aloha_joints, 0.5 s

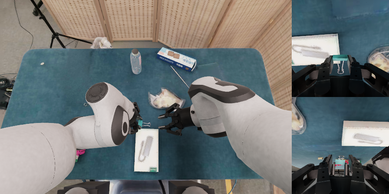R joints -6 -5 5 -161 70 127 -15, 329 -118 127, 0 74 -67, -100 0 0, 34. L joints -43 -2 6 -156 -42 157 -128, 331 -15 118, -4 -31 -95, 100 -9 -1, 30. Camera 151 -47 873, 37 0 -93, -1 -100 0
[-0.751, -0.042, 0.111, -2.718, -0.740, 2.738, -2.237, 0.35, -0.103, -0.086, 0.089, -2.813, 1.215, 2.213, -0.258, 0.40]

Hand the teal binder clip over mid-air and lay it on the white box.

[-0.761, -0.057, 0.093, -2.740, -0.756, 2.792, -2.329, 0.00, -0.103, -0.086, 0.089, -2.813, 1.215, 2.216, -0.258, 0.41]
